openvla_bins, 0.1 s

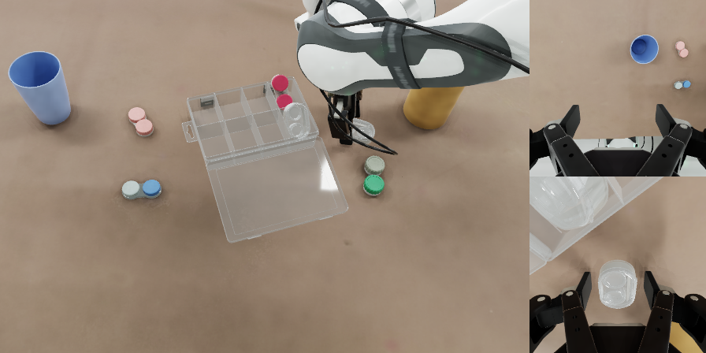R 147 -85 889, 20 59 78, 31 -79 53, 61. L -418 -269 568, -5 57 82, 100 8 1, 87. Camera 711, 5 -54 -84

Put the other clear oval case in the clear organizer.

128 129 129 128 128 128 162 128 128 128 128 128 128 255
